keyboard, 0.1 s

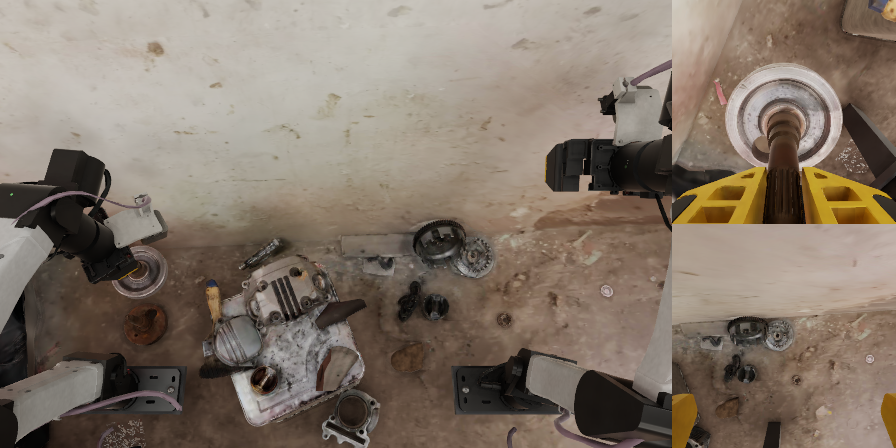R 342 593 301, 0 90 44, 100 0 -1, 94. L -367 768 230, 3 100 4, 55 2 -84, 17. Camera 893, -2 94 35, 100 2 0

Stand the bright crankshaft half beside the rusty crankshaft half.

L> a1 f27 w1 x17
